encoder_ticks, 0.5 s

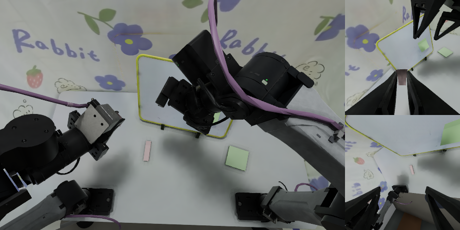R joints 49 95 104 -72 -11 75, 228 0 293, 15 46 -87, -36 -80 -48, 88. L joints -42 42 53 -41 -3 13, 201 143 306, 68 -53 -50, -70 -68 -22, 18. Camera 60 0 708, 36 2 -93, 3 -100 -1
2603,3125,3227,1230,1922,2898,88,1570,2525,2650,1579,2008,2191,18

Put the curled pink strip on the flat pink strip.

2716,3035,2981,1366,2262,2895,89,1489,2693,2716,1430,1887,1916,12
